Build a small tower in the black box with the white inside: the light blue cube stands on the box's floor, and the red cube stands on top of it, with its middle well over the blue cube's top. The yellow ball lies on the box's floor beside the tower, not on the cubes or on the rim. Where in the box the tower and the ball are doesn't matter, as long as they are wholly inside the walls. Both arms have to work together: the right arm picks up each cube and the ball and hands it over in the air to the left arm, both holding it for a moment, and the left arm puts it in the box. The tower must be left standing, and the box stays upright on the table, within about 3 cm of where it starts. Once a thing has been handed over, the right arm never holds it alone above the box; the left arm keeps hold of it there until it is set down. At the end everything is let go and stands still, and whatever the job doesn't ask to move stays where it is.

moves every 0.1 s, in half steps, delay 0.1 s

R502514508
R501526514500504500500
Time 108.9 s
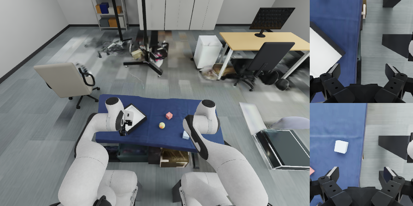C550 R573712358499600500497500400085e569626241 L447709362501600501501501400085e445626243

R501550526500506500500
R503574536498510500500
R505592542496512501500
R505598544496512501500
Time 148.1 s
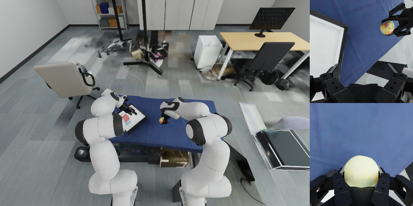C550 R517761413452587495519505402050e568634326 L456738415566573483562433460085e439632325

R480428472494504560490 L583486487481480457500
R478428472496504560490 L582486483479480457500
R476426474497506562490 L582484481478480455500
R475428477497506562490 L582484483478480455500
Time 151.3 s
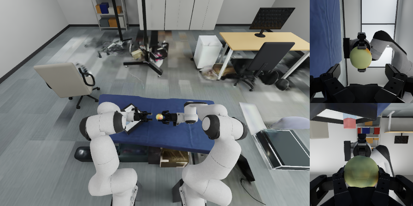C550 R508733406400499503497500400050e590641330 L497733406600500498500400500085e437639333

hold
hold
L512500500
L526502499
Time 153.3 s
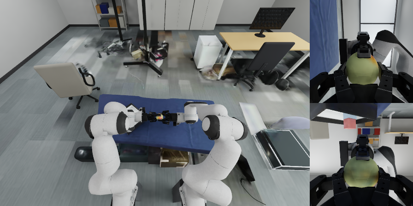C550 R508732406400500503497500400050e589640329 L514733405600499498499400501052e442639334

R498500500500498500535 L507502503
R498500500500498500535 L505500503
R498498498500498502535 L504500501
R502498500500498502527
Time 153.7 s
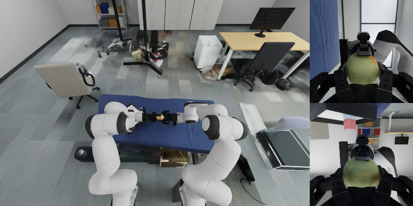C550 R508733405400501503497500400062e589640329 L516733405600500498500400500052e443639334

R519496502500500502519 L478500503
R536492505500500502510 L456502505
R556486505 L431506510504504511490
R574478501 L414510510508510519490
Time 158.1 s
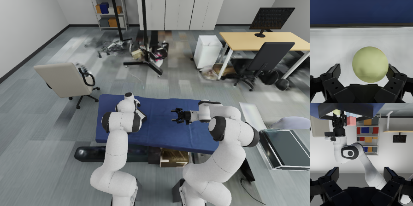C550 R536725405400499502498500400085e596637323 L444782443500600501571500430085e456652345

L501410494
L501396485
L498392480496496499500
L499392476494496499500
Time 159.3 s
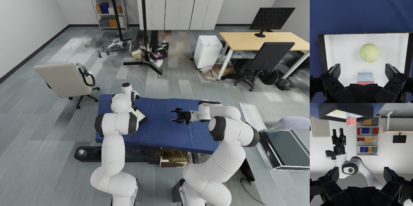C550 R535725405400500502498500400085e596637323 L443753445500600503571502429085e453641336

L501466475494498501500
L501466477494498501500
L501466477494498501500
L501468477494498501500
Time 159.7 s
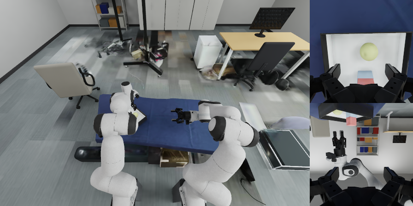C550 R535725405400500502498500400085e596637323 L443750445500600503571502429085e453640335

L501474477494498501500
L501480477494496499500
L501484477494496499500
L501486477494496499500
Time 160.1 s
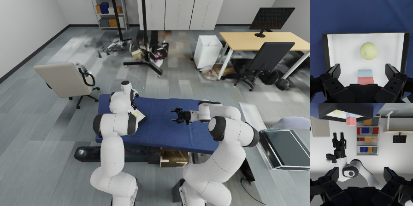C550 R535725405400500502498500400085e596637323 L443748445500600502571502429085e453639334

L502488481
L503490487
L502496491
L501500494
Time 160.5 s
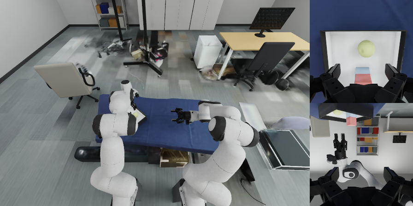C550 R535725405400500502498500400085e596637323 L444746443500600500572500430085e453638333

L499504494
L497504496
L498504498
L500500500
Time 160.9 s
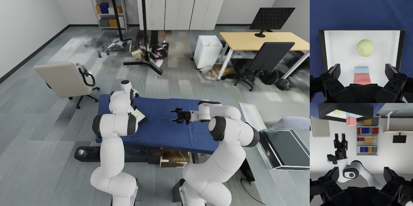C550 R535725405400500502498500400085e596637323 L444747442500600500572499431085e453638332

hold
hold
hold
hold
hold
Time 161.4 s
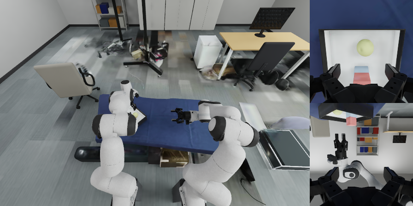C550 R535725405400500502498500400085e596637323 L444746442500600500572499431085e453638332

hold
hold
hold
hold
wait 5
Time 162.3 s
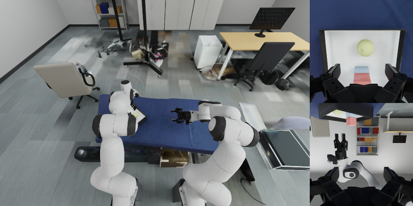C550 R535725405400500502498500400085e596637323 L444746442500600500572500431085e453638332

hold
hold
hold
hold
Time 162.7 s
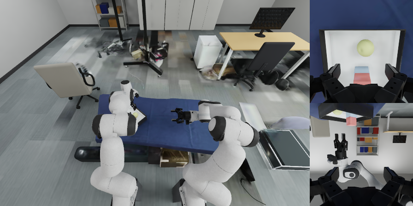C550 R535725405400500502498500400085e596637323 L444746442500600500572500431085e453638332

done
